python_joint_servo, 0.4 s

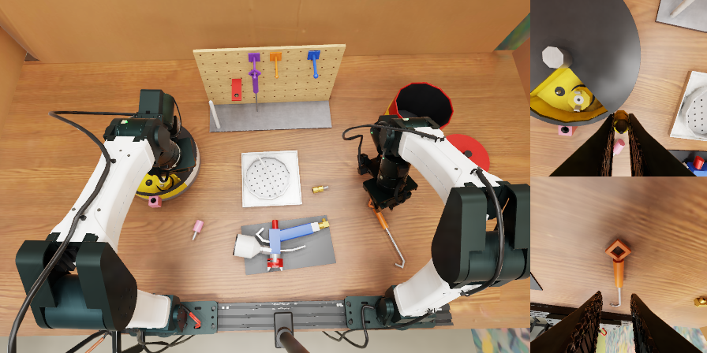R joints 2 106 69 -73 7 -18, 243 -264 64, -34 -13 -93, 35 -94 0, 31. L joints -3 97 74 -56 -1 -14, 349 231 120, 19 0 -98, 18 -98 4, 15. Camera 68 26 801, 34 0 -94, -3 -100 -1
right.servo_j([0.028, 1.857, 1.205, -1.273, 0.121, -0.319])
right.gripper.move(0.031)
left.servo_j([-0.056, 1.701, 1.292, -0.970, -0.012, -0.240])
left.gripper.move(0.015)

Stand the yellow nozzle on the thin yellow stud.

left.servo_j([0.067, 1.714, 1.282, -0.961, -0.089, -0.531])
left.gripper.move(0.000)
